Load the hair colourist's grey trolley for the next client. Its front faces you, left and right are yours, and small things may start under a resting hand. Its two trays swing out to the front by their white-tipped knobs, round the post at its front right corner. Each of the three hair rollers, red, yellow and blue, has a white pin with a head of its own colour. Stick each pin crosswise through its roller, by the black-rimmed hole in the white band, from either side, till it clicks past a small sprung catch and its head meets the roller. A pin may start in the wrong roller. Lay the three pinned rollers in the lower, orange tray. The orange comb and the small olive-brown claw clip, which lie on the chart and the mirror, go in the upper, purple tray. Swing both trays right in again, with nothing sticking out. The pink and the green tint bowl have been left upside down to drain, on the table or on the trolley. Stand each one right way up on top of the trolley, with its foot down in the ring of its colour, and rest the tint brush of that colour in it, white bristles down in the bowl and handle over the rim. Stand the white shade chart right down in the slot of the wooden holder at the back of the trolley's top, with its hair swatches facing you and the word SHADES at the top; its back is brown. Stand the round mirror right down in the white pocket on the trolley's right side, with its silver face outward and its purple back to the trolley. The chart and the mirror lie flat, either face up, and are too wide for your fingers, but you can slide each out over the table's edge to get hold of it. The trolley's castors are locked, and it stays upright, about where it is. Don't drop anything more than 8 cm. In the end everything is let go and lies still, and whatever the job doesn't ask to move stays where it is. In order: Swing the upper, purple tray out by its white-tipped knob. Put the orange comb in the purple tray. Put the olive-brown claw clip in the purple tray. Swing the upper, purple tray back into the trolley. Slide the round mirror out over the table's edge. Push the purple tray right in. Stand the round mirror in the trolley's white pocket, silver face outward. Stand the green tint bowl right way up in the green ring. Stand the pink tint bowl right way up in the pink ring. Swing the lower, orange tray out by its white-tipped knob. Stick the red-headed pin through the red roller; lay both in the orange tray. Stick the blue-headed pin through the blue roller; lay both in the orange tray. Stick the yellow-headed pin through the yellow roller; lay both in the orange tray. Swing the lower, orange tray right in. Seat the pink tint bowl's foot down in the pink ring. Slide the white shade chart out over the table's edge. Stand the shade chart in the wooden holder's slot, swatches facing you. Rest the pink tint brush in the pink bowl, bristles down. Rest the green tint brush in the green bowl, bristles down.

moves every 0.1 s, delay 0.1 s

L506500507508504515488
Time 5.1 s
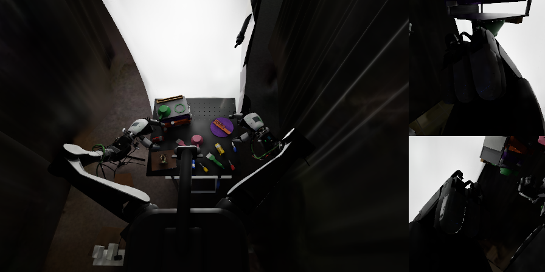C562 R538757393404529497514537408095 L443758383598520490513483598095

L511500513515509529488
L516494515518512532480
L516494515518513532485
L516497513517514532480
L517498512516515532486
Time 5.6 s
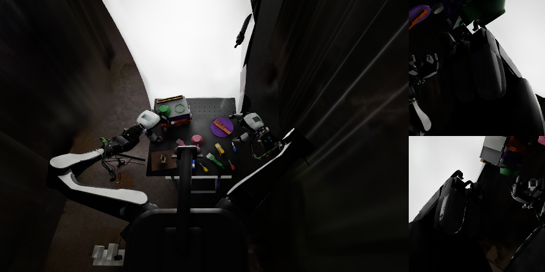C562 R538757393404529497514537408095 L446757393566574491545470584070

L519497510515517532483
L521495509516518532488
L519497509514518534485
L519500506509518534489
L517503506509519532490
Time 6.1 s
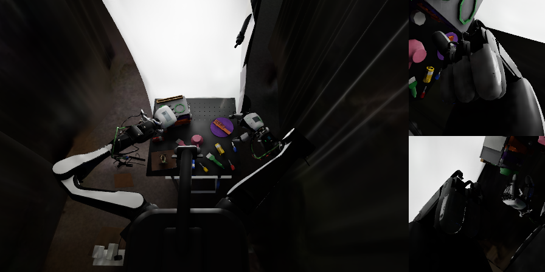C562 R538757393404529497514537408095 L451755400508600503580491560046

L518506506509519529494
L516506505508518528500
L513503507510518530500
L513502507510517529500
L513502508511518530500
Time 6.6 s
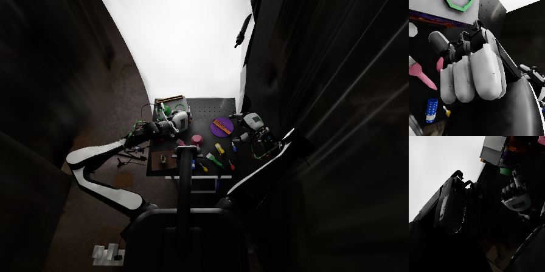C562 R538757393404529497514537408095 L457756404462589525590529534041

L509503503506511518500
L505503498501503506500
L501502498
L499502499
L499502498
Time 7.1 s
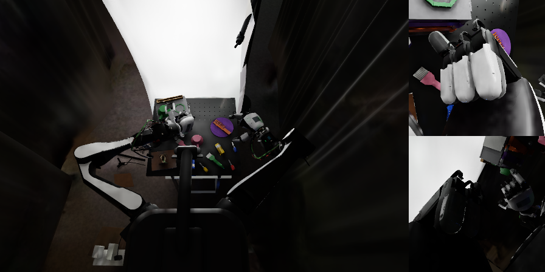C562 R538757393404529497514537408095 L460756406452581534587541527041

L499502498
L499501499
hold
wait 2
L497509502
L495517503
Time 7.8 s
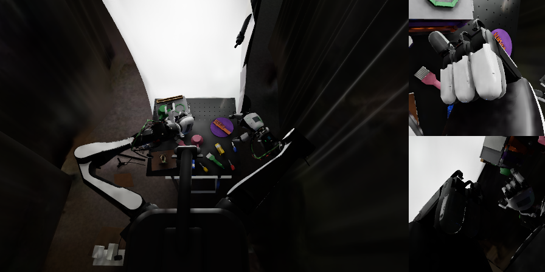C562 R538757393404529497514537408095 L460757406451580534587541527041

L494518503
L495515504
L498511504
L499509503
L499508502
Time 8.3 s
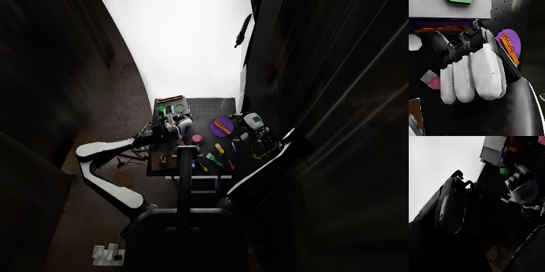C562 R538757393404529497514537408095 L457764407450580533586542528041

L499508502
L499507502
L499506502
L500502501500500500461
L501499500500500500461
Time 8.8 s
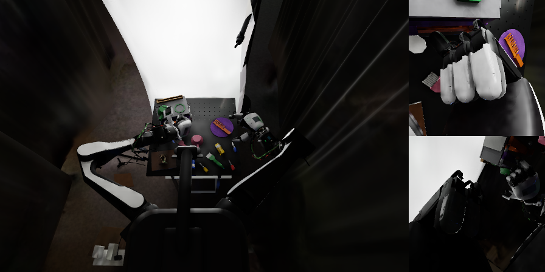C562 R538757393404529497514537408095 L456767408450580533586542528027

L502498500500500500477
L500499500500500500484
L500500500500500500484
L499500500500500500484
L503501495500492501507
L506501490499484501500
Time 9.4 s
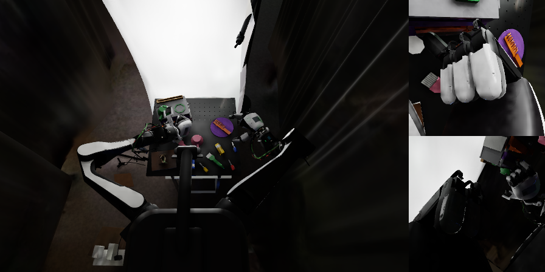C562 R538757393404529497514537408095 L457767407451582529586540532020

L510499490501484504500
L511499489501484504500
L513500488501483503500
L513500488501482503500
L515500489501482503500
